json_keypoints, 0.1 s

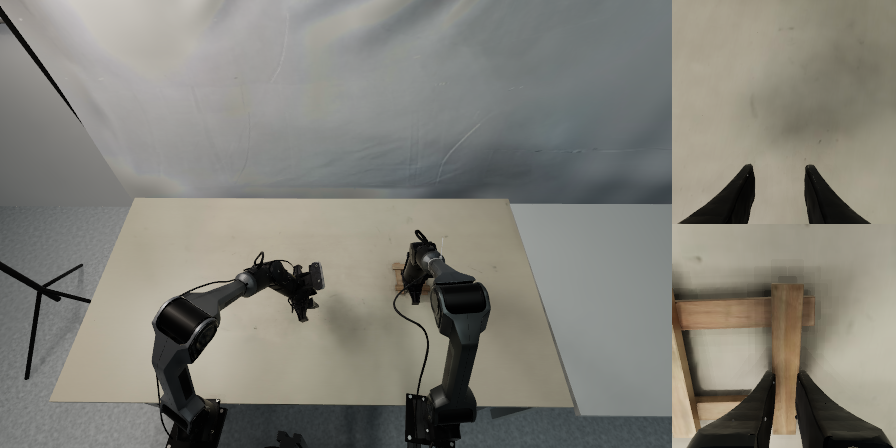R 355 -272 19, 1 0 -100, -100 2 0, 16. L 296 24 69, 6 -45 -89, -99 -16 2, 35. Camera -99 -50 1043, 56 1 -83, 0 -100 -1
{"right": {"points": [354.6, -272.1, 139.0, 373.4, -272.3, 19.1, 336.9, -271.4, 18.9]}, "left": {"points": [289.4, 77.5, 175.8, 268.9, 19.3, 69.3, 323.2, 28.0, 68.2]}}

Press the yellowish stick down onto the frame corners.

{"right": {"points": [353.0, -273.0, 129.7, 363.0, -272.3, 9.6, 341.8, -271.7, 9.7]}, "left": {"points": [289.3, 77.3, 175.9, 268.8, 19.1, 69.3, 323.3, 27.9, 68.4]}}
